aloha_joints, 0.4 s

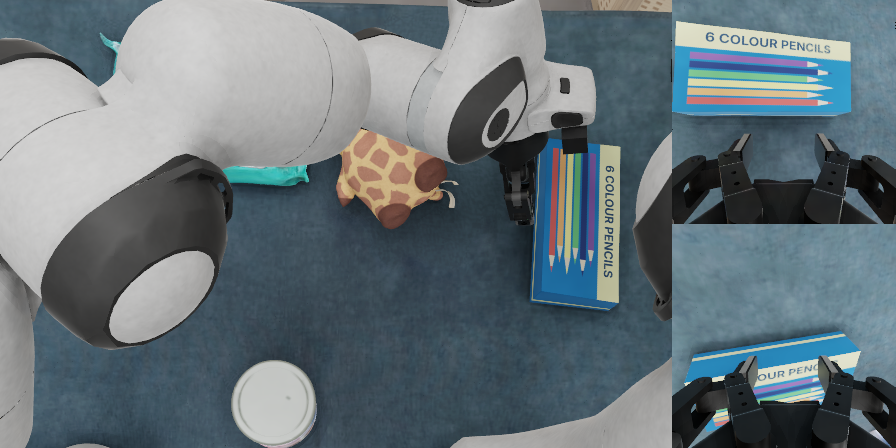R joints -9 11 -24 -139 18 127 7, 349 -439 94, -19 33 -92, -96 12 25, 55. L joints -28 33 -23 -109 -17 140 15, 366 -276 101, -27 -28 -92, -96 12 25, 56. Camera 21 -49 1027, 31 0 -95, 1 -100 0
[-0.490, 0.574, -0.403, -1.902, -0.293, 2.444, 0.265, 0.66, -0.151, 0.190, -0.419, -2.431, 0.316, 2.220, 0.127, 0.64]

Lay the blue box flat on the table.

[-0.502, 0.588, -0.396, -1.892, -0.277, 2.456, 0.241, 0.66, -0.151, 0.190, -0.419, -2.431, 0.316, 2.220, 0.127, 0.64]
